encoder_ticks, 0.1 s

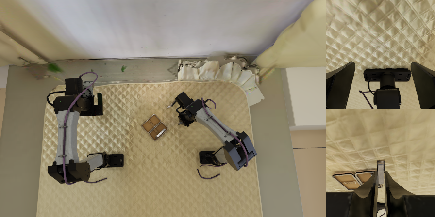R joints 35 92 60 -59 -2 95, 196 -120 71, -3 1 -100, -86 -51 2, 9. L joints 4 83 78 -75 1 5, 242 329 185, 18 0 -98, -1 -100 0, 86. Camera 70 -11 1111, 19 -1 -98, -3 -100 0
2450,3095,2736,1376,2030,3125,9,2098,2988,2937,1190,2056,2101,86

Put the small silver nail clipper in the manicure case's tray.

2516,3129,2800,1346,2040,3186,0,2098,2988,2937,1190,2056,2101,87
